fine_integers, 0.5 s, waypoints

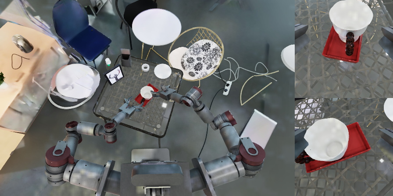R 537 -48 172, 56 45 -69, 50 -85 -16, 82. L 455 90 164, 68 -42 -60, -52 -85 1, 82. Camera 35 24 1286, 36 0 -93, -2 -100 -1
53735,-4795,17246,-25450,-5977,-10019,8209,45492,9017,16439,25141,-6951,12433,8205

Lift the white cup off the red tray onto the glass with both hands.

54792,-2402,16260,-25232,-5716,-10180,8209,46096,6927,15520,24621,-7294,12944,8205
